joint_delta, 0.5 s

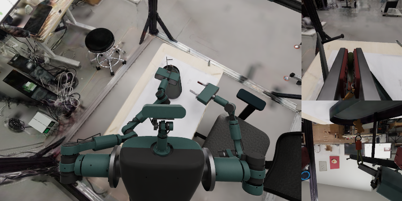R joints 159 -81 79 84 65 -50 -52, 529 -265 125, 63 72 -29, -75 66 1, 85. L joints -156 -135 122 -53 68 38 -46, 642 -82 208, 89 -31 -35, -34 -94 -4, 4. Camera 49 35 1185, 33 2 -95, 3 -100 -1

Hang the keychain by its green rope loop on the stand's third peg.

R501499501502499503499501 L499500501500498501501513
